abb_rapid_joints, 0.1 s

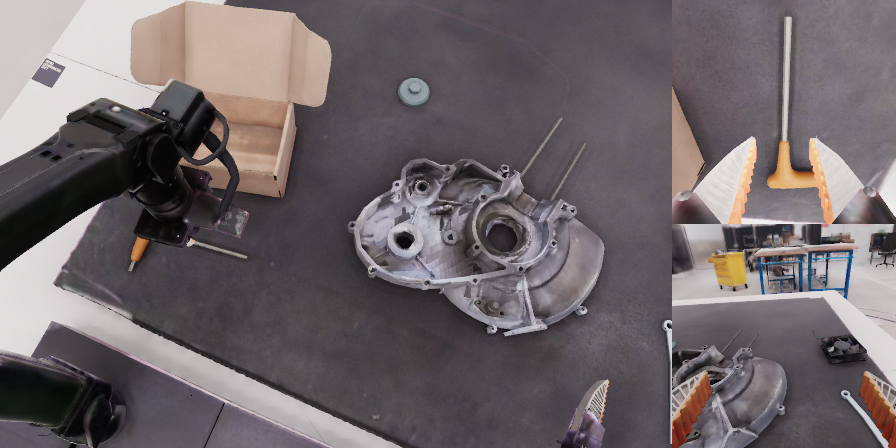R joints 0 1 0 -4 -3 3, 242 -296 196, 100 -4 -8, -5 -100 -5, 90. L joints 0 94 59 -56 1 81, 271 276 80, -3 -2 -100, -99 -12 3, 32. Camera 134 3 750, 31 12 -94, 37 -93 0
T_ROB_R: MoveAbsJ [-0.2,0.9,0.3,-4.4,-2.7,2.7], vmax, fine, tool0;
T_ROB_R: g_MoveTo 90.2;
T_ROB_L: MoveAbsJ [-0.3,93.8,59.1,-56.0,1.1,81.2], vmax, fine, tool0;
T_ROB_L: g_MoveTo 31.5;

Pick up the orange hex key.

T_ROB_L: MoveAbsJ [1.6,91.0,56.3,-54.9,-0.1,83.1], vmax, fine, tool0;
T_ROB_L: g_MoveTo 30.5;
